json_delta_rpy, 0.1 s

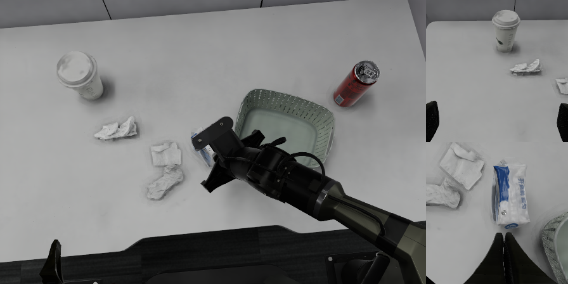R 265 -31 144, 35 29 -89, 64 -77 0, 0. L 114 304 249, 86 -4 -50, -4 -100 0, 100. Camera 99 -2 859, 26 -2 -96, -9 -100 0

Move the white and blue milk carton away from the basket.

{"right": {"position": {"x": 4.3, "y": 2.6, "z": 0.5}, "rotation": {"roll": -1.3, "pitch": 1.2, "yaw": 0.9}, "grip": 0.41}}
